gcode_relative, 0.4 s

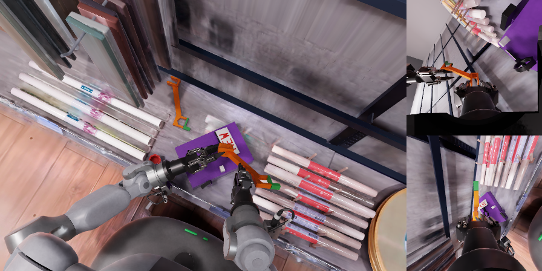R 402 -22 304, 64 33 -69, -70 -12 -70, 34. L 450 55 236, 68 -68 26, 63 37 -68, 33. Camera 181 -19 1291, 26 13 -96, 45 -89 0

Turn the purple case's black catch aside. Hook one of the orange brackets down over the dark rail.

T1 G91 G1 X4.1 Y2.9 Z-4.7 A1.1 B-0.1 C2.0 S34.0
T2 G91 G1 X-0.1 Y-0.3 Z0.0 A0.0 B0.0 C0.0 S19.7
